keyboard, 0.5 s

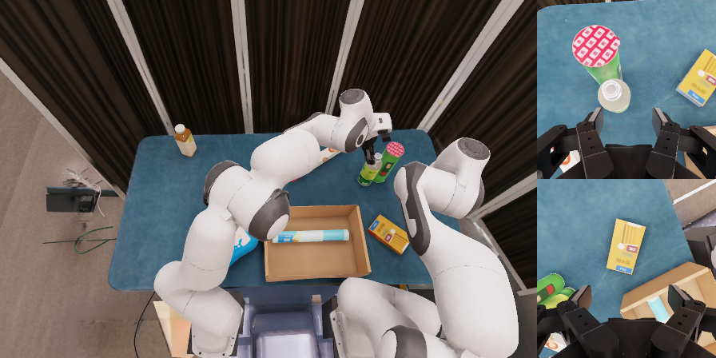R 454 903 382, 0 100 0, -45 0 -89, 85. L 371 957 610, 42 91 -2, -5 0 -100, 56. Camera 1205, -1 88 47, 100 1 0

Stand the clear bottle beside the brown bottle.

L> d16 f5 w18 l2
